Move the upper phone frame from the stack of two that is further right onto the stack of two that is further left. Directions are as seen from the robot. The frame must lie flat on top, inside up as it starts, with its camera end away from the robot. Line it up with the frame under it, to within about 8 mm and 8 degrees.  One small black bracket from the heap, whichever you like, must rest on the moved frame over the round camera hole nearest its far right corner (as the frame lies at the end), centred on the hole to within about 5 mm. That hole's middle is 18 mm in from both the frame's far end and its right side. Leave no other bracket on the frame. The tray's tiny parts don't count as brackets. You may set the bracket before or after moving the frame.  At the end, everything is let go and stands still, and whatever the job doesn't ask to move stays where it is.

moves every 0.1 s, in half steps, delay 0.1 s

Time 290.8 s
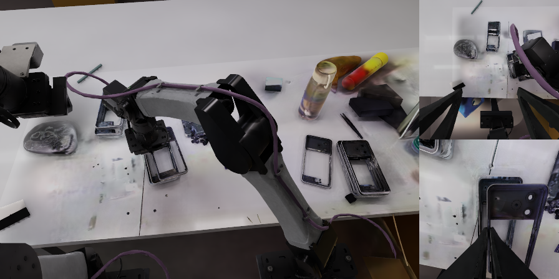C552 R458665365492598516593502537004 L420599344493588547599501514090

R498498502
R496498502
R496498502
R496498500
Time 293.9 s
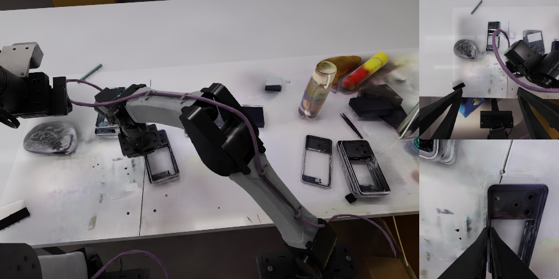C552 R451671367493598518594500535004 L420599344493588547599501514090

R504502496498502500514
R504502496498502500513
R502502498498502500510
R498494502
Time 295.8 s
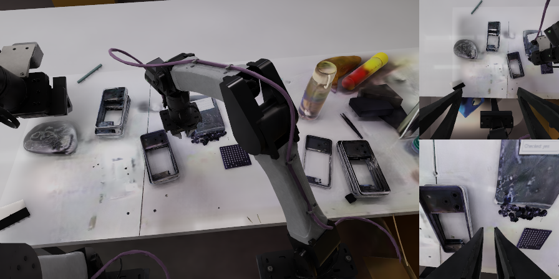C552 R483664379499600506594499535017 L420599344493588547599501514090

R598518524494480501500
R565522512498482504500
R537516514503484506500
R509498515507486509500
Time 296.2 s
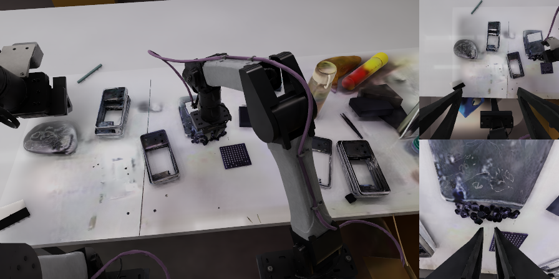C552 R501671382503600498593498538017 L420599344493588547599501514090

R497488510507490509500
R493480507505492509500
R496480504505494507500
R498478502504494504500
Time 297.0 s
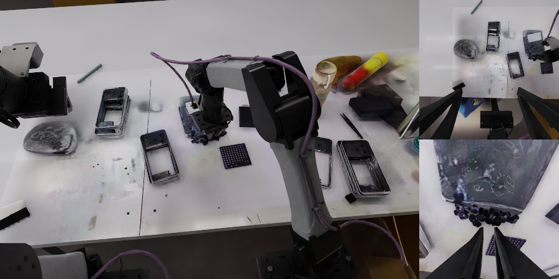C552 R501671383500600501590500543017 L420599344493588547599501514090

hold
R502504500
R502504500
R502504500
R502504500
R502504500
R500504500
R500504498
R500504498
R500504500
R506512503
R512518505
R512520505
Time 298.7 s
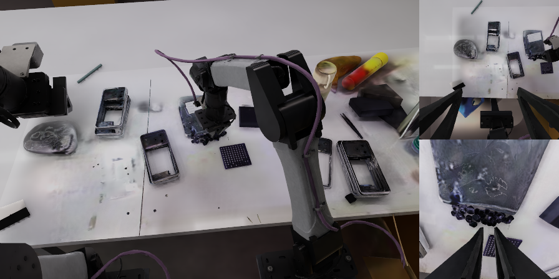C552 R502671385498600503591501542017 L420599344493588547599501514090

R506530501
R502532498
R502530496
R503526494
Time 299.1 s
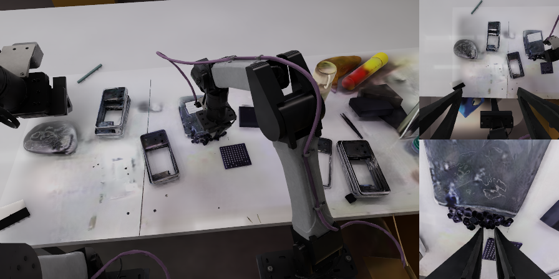C552 R503672385498600503590501543017 L420599344493588547599501514090

R503522494
R503520494
R502518496
R502518496
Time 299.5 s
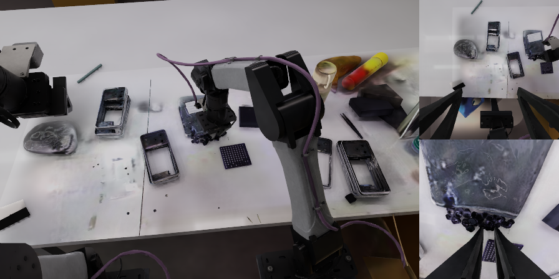C552 R503673385498600503590501543017 L420599344493588547599501514090

R502516496
R502510496
R500504498
hold
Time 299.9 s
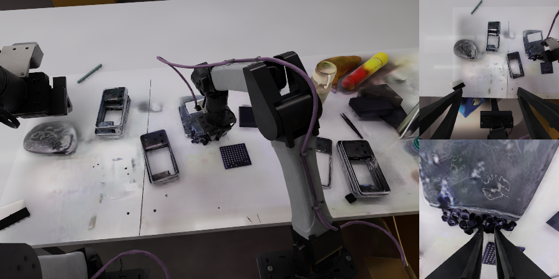C552 R503675385498600502590501543017 L420599344493588547599501514090

hold
hold
R500502498500500500491
R500502498500500500491
hold
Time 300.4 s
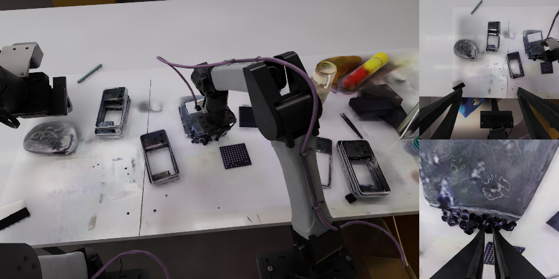C552 R503675385498600502590501543011 L420599344493588547599501514090

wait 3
R500494498
R500486498
R500470498
R500454498
R486436497502502500500
R470418497506504503500
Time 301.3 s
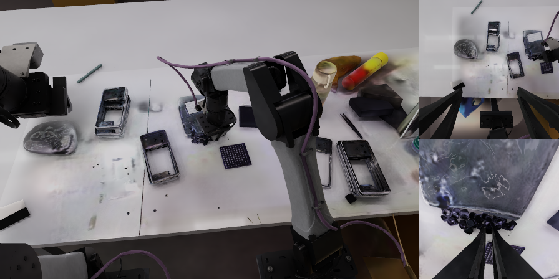C552 R503675384499600501590501543009 L420599344493588547599501514090

R431414503515508508500
R399418502525510510500
R375432500529512513500
R367446503533514515500
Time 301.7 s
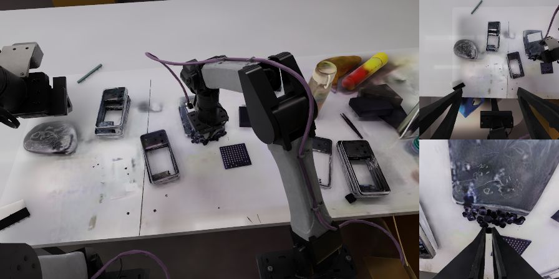C552 R495671382498600502590501543009 L420599344493588547599501514090

R376452516533518515500
R385460523531518513500
R407470525523518510500
R430482521516514506500
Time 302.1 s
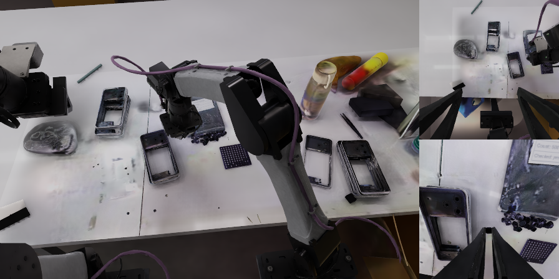C552 R476667380493599513591501541009 L420599344493588547599501514090

R460486518512512503500
R480482518510510501500
R488476517510508501500
R488476515508506501500
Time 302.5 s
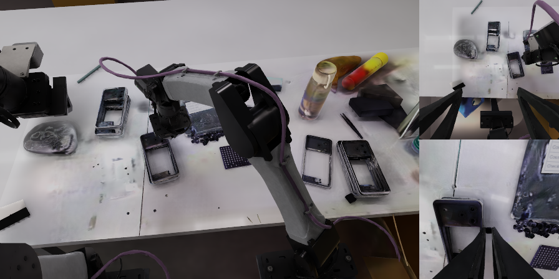C552 R470668380492598516593501538009 L420599344493588547599501514090

R488476515508506503500
R488478515508504503500
R491482509506504501500
R493488505
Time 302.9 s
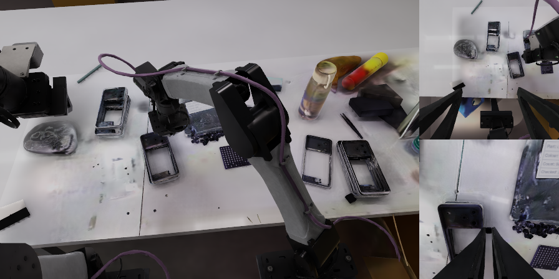C552 R470666382492598518593501536009 L420599344493588547599501514090

R496494502
hold
R502502498
hold
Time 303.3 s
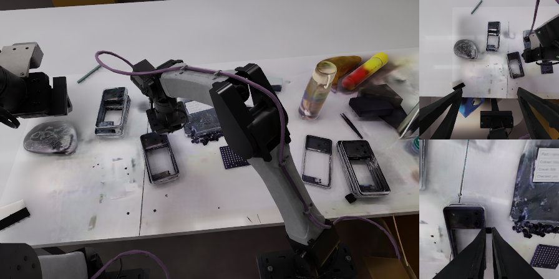C552 R469665383492598520594501535009 L420599344493588547599501514090

hold
hold
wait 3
R487504505
R475508508
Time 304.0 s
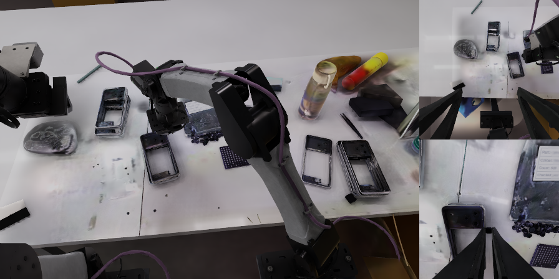C552 R469665383492598519594500535009 L420599344493588547599501514090

R465512509
R468514503496498498500
R474510501
R486512499
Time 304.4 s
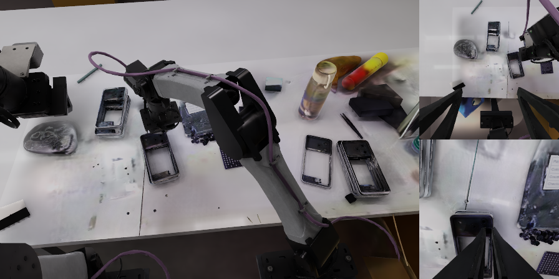C552 R463667385491598520593501536009 L420599344493588547599501514090

R494514495
R496516496
R494514497
R494514497
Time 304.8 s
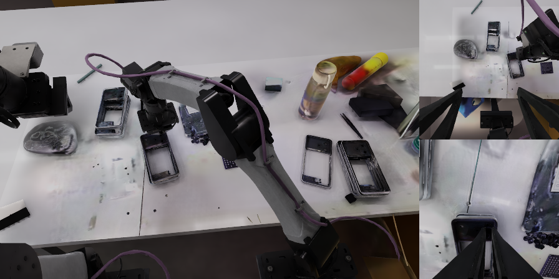C552 R462668385492598519593500536009 L420599344493588547599501514090

R498516496
R498512498
R500510496
R500510496
R500510496
R500512496
R500510496
R500510496
R502510496
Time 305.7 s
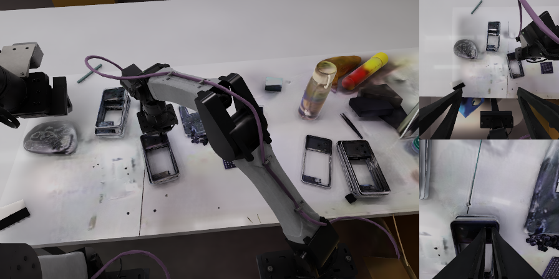C552 R461670385493598518593500536009 L420599344493588546599501514090

R502508496
R502504498
hold
hold
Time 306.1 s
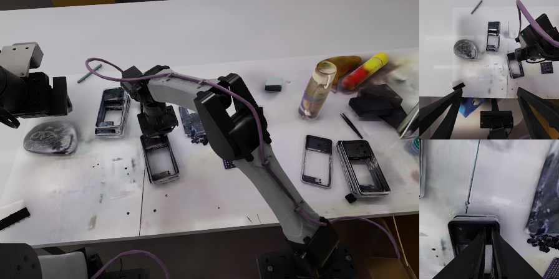C552 R461671385493598518593500536009 L420599344493588546599501514090

hold
R500500500500500500505
R500498500500500500505
hold
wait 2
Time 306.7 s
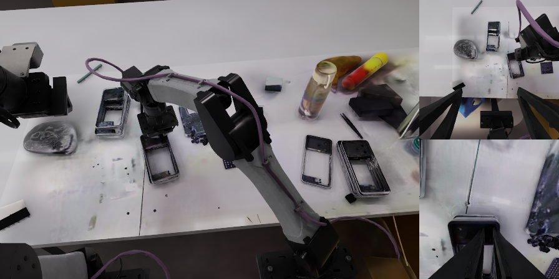C552 R461671385493598518593500536013 L420599344493588546599501514090

hold
R500486500
R500474500
R502450496
R503426494
R508410481502500502526
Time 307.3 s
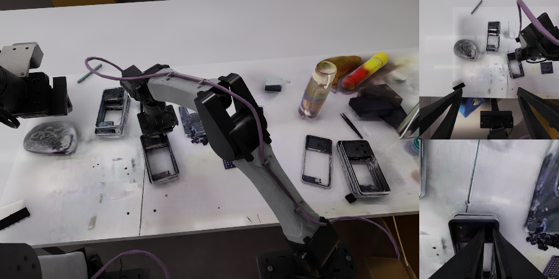C552 R462670384494598517593500536013 L420599344493588546599501514090

R515396469504500504526
R517394466505500507514
R517400466505500507500
R512426481505502507500
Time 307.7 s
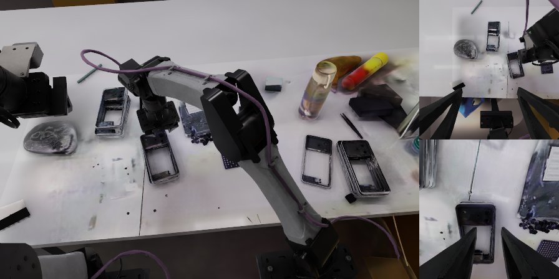C552 R464663380495599516593499536039 L420599344493588546599501514090

R507454489
R507470495
R504472496
R502468498
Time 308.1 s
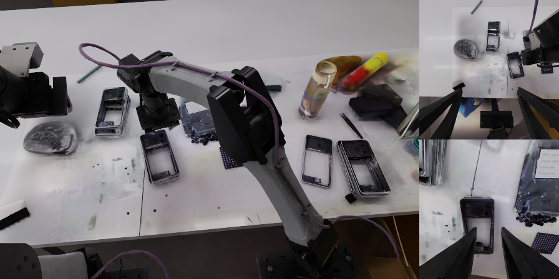C552 R465658378494598517594500535039 L420599344493588546599501514090

R502468498
R502470498
R500472500
R500484500
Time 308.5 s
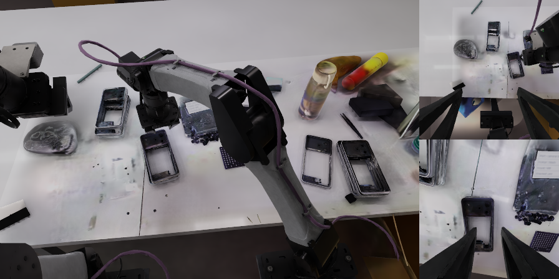C552 R465655378493598518594501535039 L420599344493588546599501514090

hold
R500504500
R500506500
R500506500
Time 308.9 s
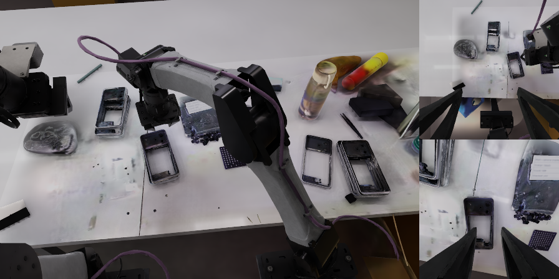C552 R465653378492598519594501535039 L420599344493588546599501514090

R500506500
R500504500
R500504500
R500504500
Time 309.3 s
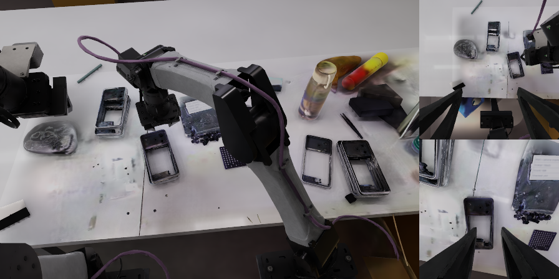C552 R465653378492598519594501535039 L420599344493588546599501514090

R500504500
R500504500
R500504500
R500504500
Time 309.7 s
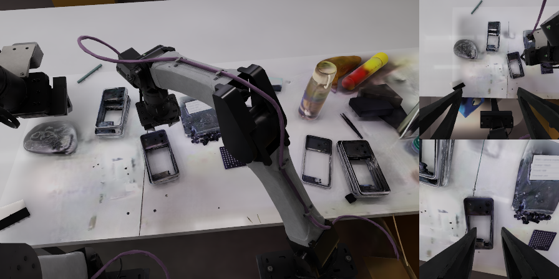C552 R465653378492598519594501535039 L420599344493588546599501514090

R500504500
R500504500
R500504500
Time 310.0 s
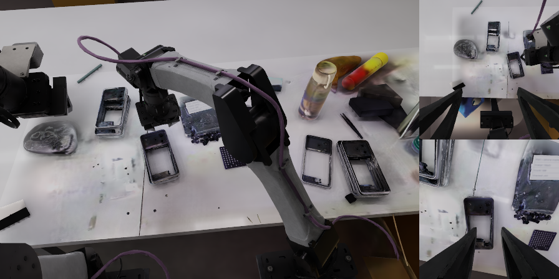C552 R465653378492598519594501535039 L420599344493588546599501514090

R500504500
R500504500
R500504500
R500504500
R500504500
done
